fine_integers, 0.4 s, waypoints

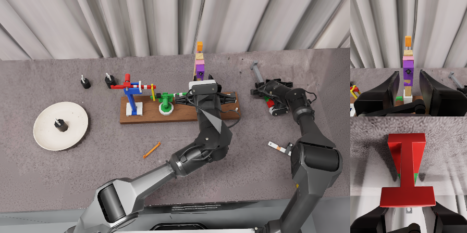R 554 -355 22, 74 16 -66, -20 98 0, 38. L 408 -80 266, 97 1 -26, 1 -100 0, 33. Camera 2 9 852, 45 -1 -89, -3 -100 0
55387,-35484,2169,-2332,22804,1122,3845,40790,-7982,26562,-24862,-96,-19038,3254

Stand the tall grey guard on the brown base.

55494,-35443,2124,-2353,22805,1079,3309,40793,-7960,26556,-24874,-114,-19016,3319
